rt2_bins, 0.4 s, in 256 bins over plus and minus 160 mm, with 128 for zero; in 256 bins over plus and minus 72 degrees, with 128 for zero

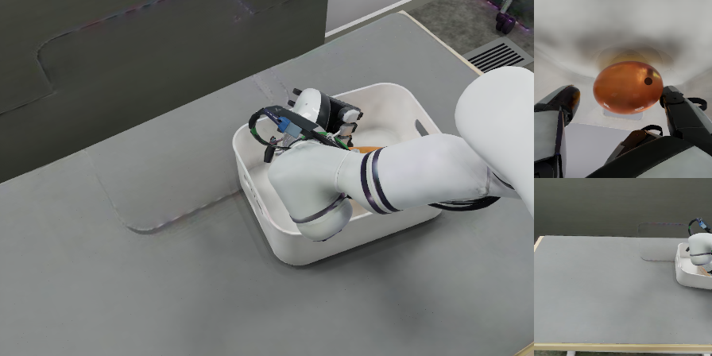R 512 109 44, 15 -81 -56, 96 26 -13, 83, tips 38 14 151, 40 123 159, 11 69 89, -8 71 85, -27 74 81. Camera -98 271 764, 63 -3 -77, -5 -100 0

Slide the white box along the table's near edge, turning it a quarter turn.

0 143 138 181 136 129 130 95 128 131 129 128 126 128 128 128 128 128 128 128 128 128 128
